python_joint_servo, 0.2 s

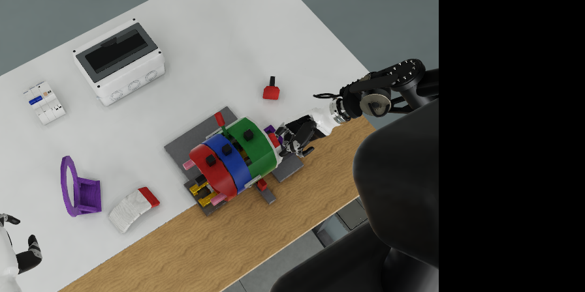R joints 66 -39 -24 74 11 17 -3, 359 -111 128, 0 98 20, 82 12 -56, 21, tips -110 117 151, -124 163 166, -106 114 121, -122 112 104, -143 110 95. L joints -69 80 26 -98 55 41 -11, 417 409 290, 46 -65 -61, 88 24 41, 30, tips 48 112 187, 51 177 197, 52 125 145, 71 130 131, 93 133 126. Camera 27 244 1173, 36 -22 -91, -52 -85 0
right.servo_j([1.145, -0.677, -0.417, 1.296, 0.190, 0.295, -0.058])
right.gripper.move(0.021)
right.move_thumb(-0.110, 0.117, 0.151)
right.move_index(-0.124, 0.163, 0.166)
right.move_middle(-0.106, 0.114, 0.121)
right.move_ring(-0.122, 0.112, 0.104)
right.move_little(-0.143, 0.110, 0.095)
left.servo_j([-1.202, 1.394, 0.457, -1.702, 0.963, 0.710, -0.185])
left.gripper.move(0.030)
left.move_thumb(0.048, 0.112, 0.187)
left.move_index(0.051, 0.177, 0.197)
left.move_middle(0.052, 0.125, 0.145)
left.move_ring(0.071, 0.130, 0.131)
left.move_little(0.093, 0.133, 0.126)

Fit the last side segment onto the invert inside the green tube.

right.servo_j([1.147, -0.681, -0.416, 1.297, 0.192, 0.296, -0.059])
right.gripper.move(0.026)
right.move_index(-0.123, 0.162, 0.166)
left.gripper.move(0.032)
left.move_index(0.051, 0.176, 0.197)
